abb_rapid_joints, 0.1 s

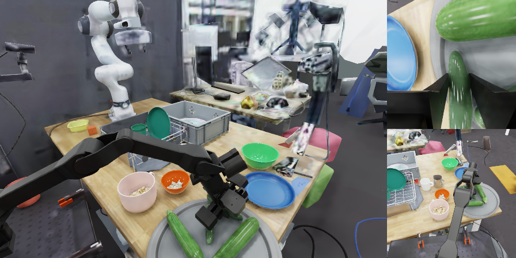R joints -22 158 130 -38 -2 65, 564 -223 27, 39 -12 -91, -92 -7 -38, 29. Camera 235 -519 529, 51 74 -43, 81 -58 -4
MoveAbsJ [-22.2,157.6,130.0,-38.4,-2.0,65.3], vmax, fine, tool0;
g_MoveTo 29.4;

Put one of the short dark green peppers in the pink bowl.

MoveAbsJ [-22.1,156.0,129.7,-39.5,-2.1,65.2], vmax, fine, tool0;
g_MoveTo 18.4;
